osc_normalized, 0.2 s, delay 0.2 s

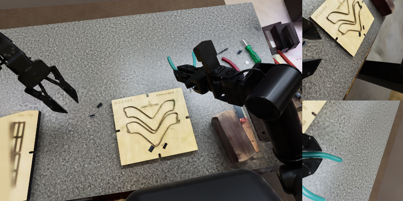R 474 -93 112, 57 43 -70, 58 -81 -2, 13. L 367 274 161, -52 -48 -70, -67 74 0, 39. Camera 154 36 779, 31 -3 -95, -9 -100 0

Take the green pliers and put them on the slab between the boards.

[-0.137, 0.136, 0.029, 0.001, -0.005, 0.310, 1.00, 0.104, -0.284, 0.028, 0.000, 0.000, 0.000, 0.23]
